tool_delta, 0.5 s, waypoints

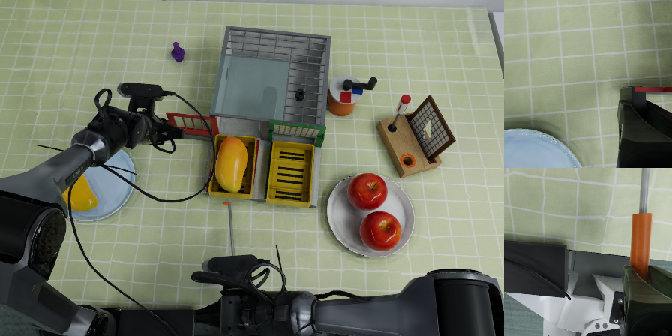R -27 776 41, -7 100 7, 99 6 9, 15. L -206 788 414, 6 90 44, 99 0 -13, 12. Camera 850, 0 92 38, 100 0 0

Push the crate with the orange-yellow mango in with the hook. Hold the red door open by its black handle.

R492502502500498498485 L501486499500502500488
